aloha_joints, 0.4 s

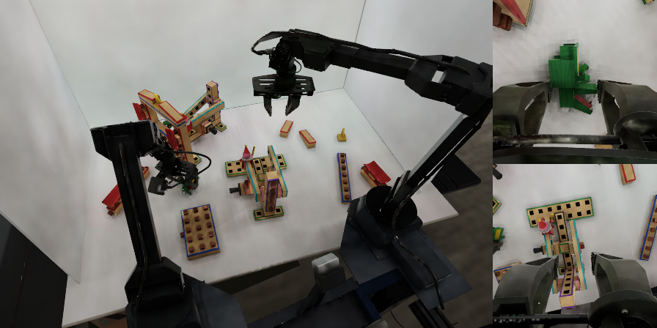R joints 31 -6 9 -8 79 54, 318 -123 322, 17 -5 -98, -37 -93 -2, 37. L joints -10 36 12 -25 45 -125, 406 156 28, -6 -28 -96, -72 -65 23, 51. Camera -220 190 828, 60 -24 -76, -38 -92 -1
[-0.178, 0.637, 0.210, -0.437, 0.779, -2.185, 0.75, 0.542, -0.102, 0.161, -0.140, 1.376, 0.942, 0.55]

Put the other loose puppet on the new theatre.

[-0.155, 0.523, 0.226, -0.440, 0.911, -2.277, 0.14, 0.588, -0.078, 0.163, -0.130, 1.310, 0.916, 0.55]
